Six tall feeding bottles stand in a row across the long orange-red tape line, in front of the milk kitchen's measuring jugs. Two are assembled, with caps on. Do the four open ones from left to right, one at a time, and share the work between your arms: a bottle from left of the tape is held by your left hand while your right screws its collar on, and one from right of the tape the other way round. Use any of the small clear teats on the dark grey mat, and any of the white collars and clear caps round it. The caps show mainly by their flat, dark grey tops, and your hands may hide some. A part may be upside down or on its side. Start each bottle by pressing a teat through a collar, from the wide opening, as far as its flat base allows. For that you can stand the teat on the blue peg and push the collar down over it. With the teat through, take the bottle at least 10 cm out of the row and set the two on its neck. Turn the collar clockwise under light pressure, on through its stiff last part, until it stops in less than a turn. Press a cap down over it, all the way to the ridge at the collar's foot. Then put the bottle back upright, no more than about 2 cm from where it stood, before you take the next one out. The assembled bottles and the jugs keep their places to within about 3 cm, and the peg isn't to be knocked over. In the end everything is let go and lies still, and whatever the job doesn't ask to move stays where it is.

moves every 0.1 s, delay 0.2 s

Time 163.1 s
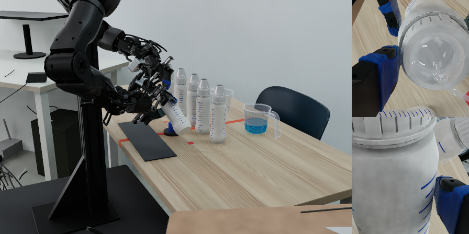C520 R496595531569529566558424472047e441547459 L488587538526546415444579525039e429548605

L498501499502503496490
L500501501503502497490
hold
hold
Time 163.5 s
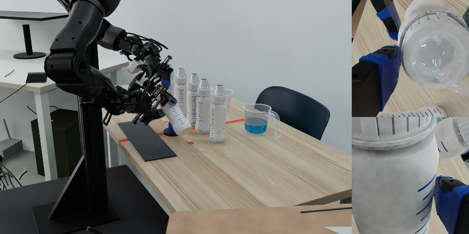C520 R496595531569530566559424473047e441547459 L488587538526546415443578525038e430548606

hold
L501500501500500499515
L500500501500501499515
L500501501500500500511
hold
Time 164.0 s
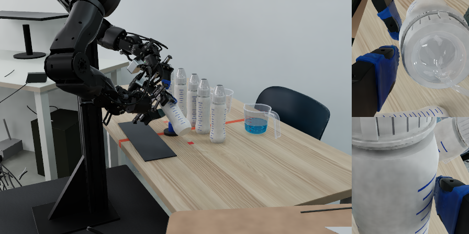C520 R496595531569529566559424473047e441547459 L489586538527546415444579525050e430547606

hold
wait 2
L497496504
L494492509
L489487519
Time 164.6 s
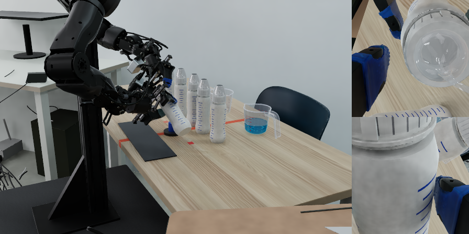C520 R496595531569529566559424473047e441547459 L488586538527546415445579526052e429547607

L485483527e474491513
L487488536502490506508e466490513
L487499539502481512508
L487513539502473519500
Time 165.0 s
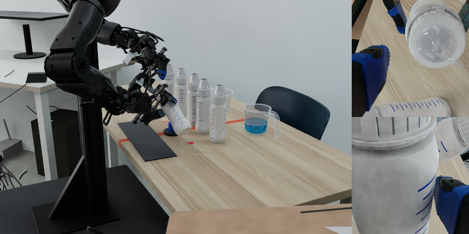C520 R496595531569529566559424473047e441547459 L485579547529546416443579523055e422544610

L492521539503467523500
L492524539502464526500
L491526539501463527500e481490503
L491527539502463527500e488491503
